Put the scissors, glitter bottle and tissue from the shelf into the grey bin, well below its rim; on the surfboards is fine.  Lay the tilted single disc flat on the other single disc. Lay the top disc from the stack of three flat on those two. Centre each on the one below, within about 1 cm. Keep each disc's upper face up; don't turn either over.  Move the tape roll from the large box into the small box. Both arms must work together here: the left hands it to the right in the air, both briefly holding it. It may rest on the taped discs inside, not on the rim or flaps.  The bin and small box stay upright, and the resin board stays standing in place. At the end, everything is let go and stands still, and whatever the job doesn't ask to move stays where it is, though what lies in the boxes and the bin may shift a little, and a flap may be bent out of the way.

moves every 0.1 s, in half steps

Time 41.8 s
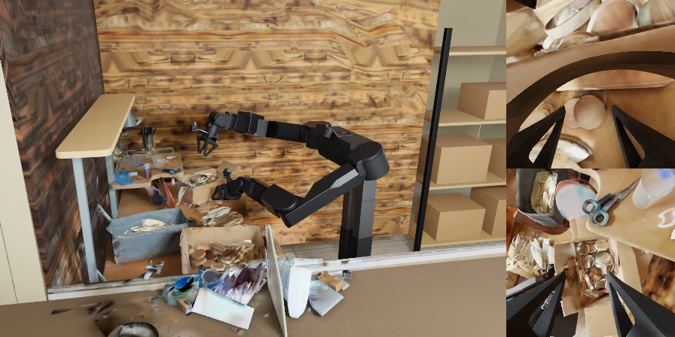C520 R443654736461588473448503585061e505631811 L460705726430559541566531569071e535673640

R503460473504514500500e485446470 L493516501e495492507
R502470479502506501500e496446483 L496514500e496490505
R501468487503506503500 L498512499
R500476489503510499500 L493506497
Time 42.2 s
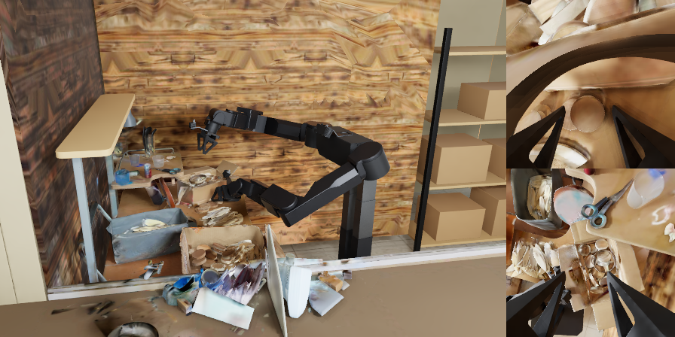C520 R443651734461590480457501590061e503623806 L459706726430558541566531568071e535672641

R501474483503508499500 L493508497
R497466481502510501500e496448474 L493510497
R497466486502512501500e499440476 L493512497
R497468492503506503500 L493512495
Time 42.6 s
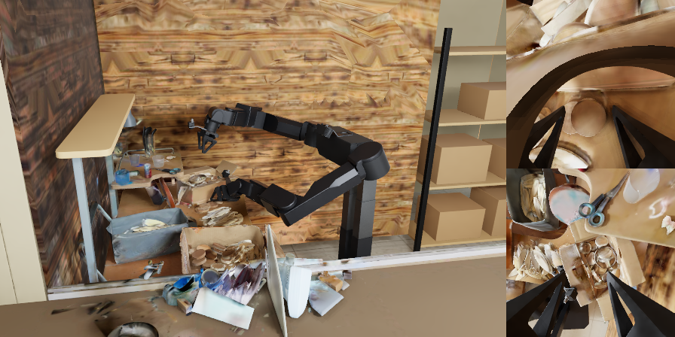C520 R443648732462591485464500593061e502616802 L458706727430558541566531569071e535672642

R498480490 L496512494
R500488496 L499512493
R501486494 L499512493
R501486494 L499510493
R501486494 L497510492
R501486494 L497510492
